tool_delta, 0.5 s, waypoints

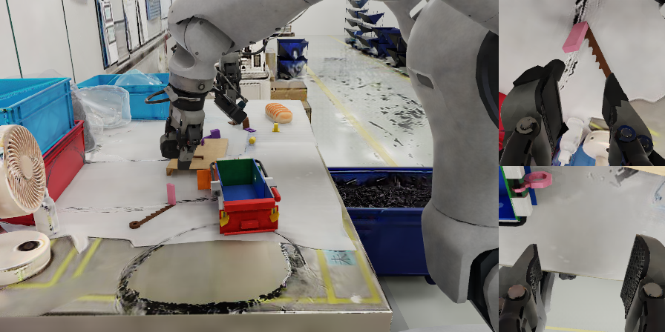R -45 233 945, 0 100 0, -16 0 99, 63. L -130 296 759, -20 97 15, 52 23 -82, 26. Camera 400, 0 38 93, 100 0 0

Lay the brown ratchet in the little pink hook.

R500500499500500500499 L495487515500497493501
